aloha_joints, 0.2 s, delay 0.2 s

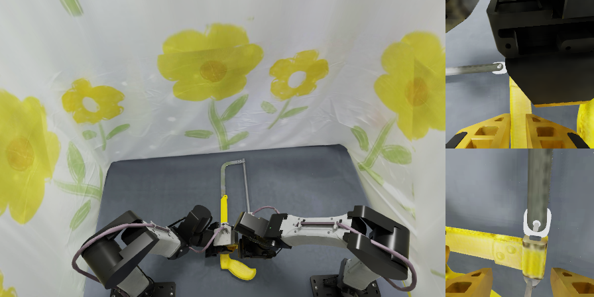R joints 64 94 46 -30 -7 64, 113 -32 20, -2 25 -97, 0 -97 -25, 43. L joints -45 93 18 31 38 32, 142 24 30, -4 -83 -56, -100 6 -2, 10. Camera -107 47 950, 57 0 -82, -4 -100 -2
[-0.792, 1.629, 0.317, 0.535, 0.664, 0.560, 0.11, 1.109, 1.645, 0.804, -0.516, -0.123, 1.121, 0.46]

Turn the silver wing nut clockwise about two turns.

[-0.784, 1.660, 0.292, 0.500, 0.604, 0.577, 0.11, 1.073, 1.540, 0.750, -0.565, -0.127, 1.086, 0.61]
